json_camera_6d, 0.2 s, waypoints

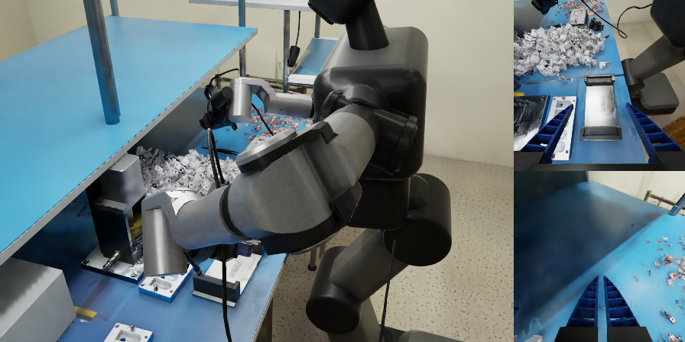R -162 -147 1568, -41 18 89, 85 -27 45, 9. L -69 151 963, 27 19 94, 93 20 -31, 102. Camera 755, 0 -84 -54
{"right": {"position": [-0.162, -0.147, 1.568], "rotation": [-0.323, -0.946, 0.036, 0.851, -0.274, 0.448], "gripper": 0.009}, "left": {"position": [-0.069, 0.151, 0.963], "rotation": [0.250, -0.961, 0.123, 0.929, 0.202, -0.311], "gripper": 0.102}}

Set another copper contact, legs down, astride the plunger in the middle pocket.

{"right": {"position": [-0.072, -0.159, 1.549], "rotation": [-0.278, -0.942, -0.187, 0.742, -0.334, 0.581], "gripper": 0.003}, "left": {"position": [-0.068, 0.151, 0.963], "rotation": [0.251, -0.960, 0.122, 0.928, 0.203, -0.312], "gripper": 0.102}}
